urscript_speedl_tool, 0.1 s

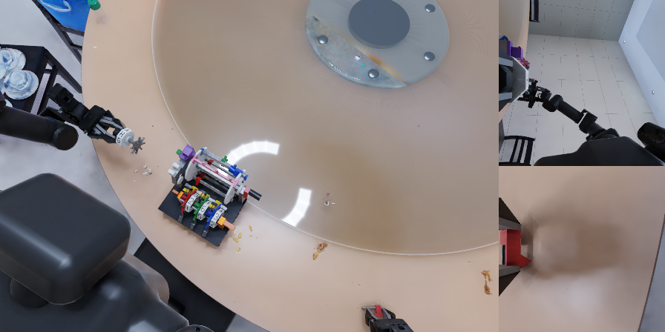R 372 982 -143, 3 95 32, -100 5 -5, 37. L -367 789 346, 83 -27 -50, -52 -1 -86, 26. Camera 1010, 0 95 30, 100 0 0

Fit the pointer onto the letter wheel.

speedl(in_tool([-0.011, 0.001, -0.024, 0.00, 0.00, 0.00]), a=5) # right
rq_move(255) # right
speedl(in_tool([0.000, 0.000, 0.000, 0.00, 0.00, 0.00]), a=5) # left
rq_move(255) # left
